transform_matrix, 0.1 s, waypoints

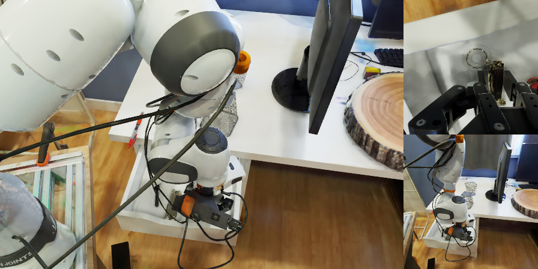R 377 118 -125, 1 5 -100, -82 58 2, 29. Camera 251 -308 745, 16 62 -77, 97 -25 0
matrix: -0.579 -0.815 0.015 0.377 -0.814 0.579 0.052 0.118 -0.051 0.018 -0.999 -0.125; gripper: 0.029

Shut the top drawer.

matrix: -0.567 -0.823 0.025 0.375 -0.822 0.568 0.044 0.108 -0.051 0.004 -0.999 -0.055
